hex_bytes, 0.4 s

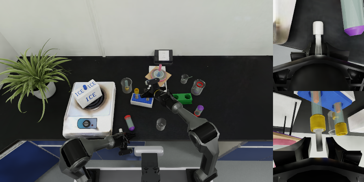R 60 837 596, -36 61 71, -91 -7 -41, 28. L -108 983 343, -8 92 39, 98 0 22, 11. Camera 998, -1 82 57, 100 2 0

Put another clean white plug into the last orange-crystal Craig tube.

7597F565F80680E849AA88898206CE7DF7FA7FBFFF
